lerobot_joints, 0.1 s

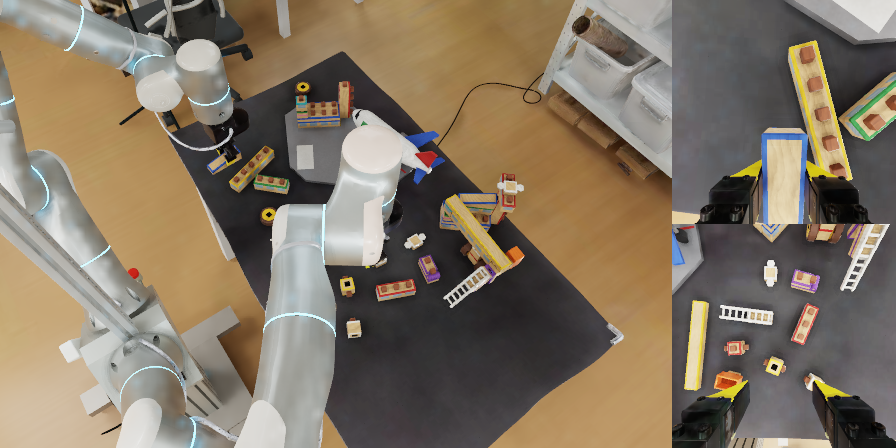R joints 28 -23 4 114 -39 14 55, 524 -206 217, 0 0 -100, 0 -100 0, 57. L joints -42 -27 53 119 34 45 -22, 434 308 68, -1 0 -100, 7 -100 0, 31. Camera 181 -611 1260, 28 41 -87, 83 -56 0
{"right_j1.pos": 27.5, "right_j2.pos": -23.1, "right_j3.pos": 4.3, "right_j4.pos": 113.9, "right_j5.pos": -38.7, "right_j6.pos": 14.2, "right_j7.pos": 54.5, "right_grip.pos": 67, "left_j1.pos": -41.5, "left_j2.pos": -27.1, "left_j3.pos": 52.7, "left_j4.pos": 118.7, "left_j5.pos": 33.8, "left_j6.pos": 44.9, "left_j7.pos": -22.4, "left_grip.pos": 37}

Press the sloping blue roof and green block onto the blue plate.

{"right_j1.pos": 27.5, "right_j2.pos": -23.1, "right_j3.pos": 4.3, "right_j4.pos": 113.9, "right_j5.pos": -38.7, "right_j6.pos": 14.2, "right_j7.pos": 54.5, "right_grip.pos": 69, "left_j1.pos": -38.4, "left_j2.pos": -29.3, "left_j3.pos": 46.3, "left_j4.pos": 115.1, "left_j5.pos": 33.4, "left_j6.pos": 42.6, "left_j7.pos": -4.9, "left_grip.pos": 0}
